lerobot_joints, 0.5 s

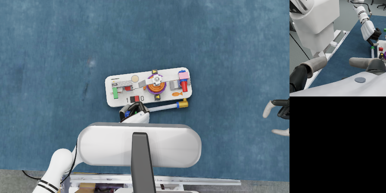R joints -5 -82 102 -63 136 86 141, 257 -305 288, -42 85 -31, 90 43 -6, 36, tips -2 91 129, -16 122 152, -14 79 81, -30 80 71, -46 83 61. L joints 8 -117 -53 -91 -117 30 -5, 328 82 69, 62 9 -78, 11 -99 -3, 25, tips 0 91 123, 20 116 146, 18 80 82, 34 81 71, 54 79 71. Camera 199 41 1120, 15 0 -99, 1 -100 0
{"right_j1.pos": -5.0, "right_j2.pos": -82.2, "right_j3.pos": 102.4, "right_j4.pos": -63.1, "right_j5.pos": 136.2, "right_j6.pos": 85.8, "right_j7.pos": 140.8, "right_grip.pos": 36, "right_thumb_x.pos": -2.1, "right_thumb_y.pos": 91.1, "right_thumb_z.pos": 128.6, "right_index_x.pos": -15.8, "right_index_y.pos": 122.2, "right_index_z.pos": 151.9, "right_middle_x.pos": -13.9, "right_middle_y.pos": 79.2, "right_middle_z.pos": 80.8, "right_ring_x.pos": -30.3, "right_ring_y.pos": 79.7, "right_ring_z.pos": 70.6, "right_little_x.pos": -45.9, "right_little_y.pos": 83.1, "right_little_z.pos": 61.0, "left_j1.pos": 8.5, "left_j2.pos": -116.8, "left_j3.pos": -52.6, "left_j4.pos": -91.3, "left_j5.pos": -116.8, "left_j6.pos": 30.3, "left_j7.pos": -5.1, "left_grip.pos": 27, "left_thumb_x.pos": -0.4, "left_thumb_y.pos": 91.0, "left_thumb_z.pos": 123.1, "left_index_x.pos": 20.5, "left_index_y.pos": 116.0, "left_index_z.pos": 146.5, "left_middle_x.pos": 18.0, "left_middle_y.pos": 79.6, "left_middle_z.pos": 81.5, "left_ring_x.pos": 33.5, "left_ring_y.pos": 80.8, "left_ring_z.pos": 70.6, "left_little_x.pos": 54.3, "left_little_y.pos": 79.0, "left_little_z.pos": 70.8}

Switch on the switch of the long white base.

{"right_j1.pos": -5.0, "right_j2.pos": -82.2, "right_j3.pos": 102.4, "right_j4.pos": -63.1, "right_j5.pos": 136.2, "right_j6.pos": 85.8, "right_j7.pos": 140.8, "right_grip.pos": 42, "right_thumb_x.pos": -2.0, "right_thumb_y.pos": 91.6, "right_thumb_z.pos": 128.0, "right_index_x.pos": -15.9, "right_index_y.pos": 121.9, "right_index_z.pos": 151.9, "right_middle_x.pos": -13.9, "right_middle_y.pos": 79.2, "right_middle_z.pos": 80.8, "right_ring_x.pos": -30.3, "right_ring_y.pos": 79.7, "right_ring_z.pos": 70.6, "right_little_x.pos": -45.9, "right_little_y.pos": 83.1, "right_little_z.pos": 61.1, "left_j1.pos": 9.8, "left_j2.pos": -117.6, "left_j3.pos": -53.3, "left_j4.pos": -89.2, "left_j5.pos": -120.3, "left_j6.pos": 32.4, "left_j7.pos": -1.6, "left_grip.pos": 25, "left_thumb_x.pos": -0.6, "left_thumb_y.pos": 91.5, "left_thumb_z.pos": 122.4, "left_index_x.pos": 20.5, "left_index_y.pos": 116.0, "left_index_z.pos": 146.5, "left_middle_x.pos": 18.0, "left_middle_y.pos": 79.6, "left_middle_z.pos": 81.5, "left_ring_x.pos": 33.5, "left_ring_y.pos": 80.8, "left_ring_z.pos": 70.6, "left_little_x.pos": 54.3, "left_little_y.pos": 79.0, "left_little_z.pos": 70.8}
